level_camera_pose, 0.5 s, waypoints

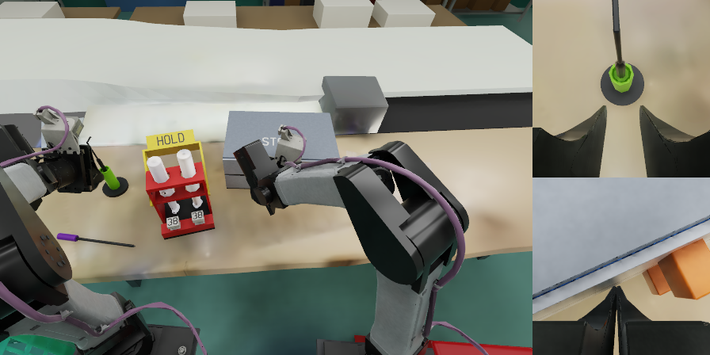R 69 581 458, 37 54 76, 91 -3 -42, 0. L -403 520 427, 3 56 83, 100 1 -4, 31. Camera 628, 2 77 64, 100 -2 0
R517645365537554576591497458000 L399630357503556583600501496031

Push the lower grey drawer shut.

R517644359536554576591499458000 L398631356502560580600495501032
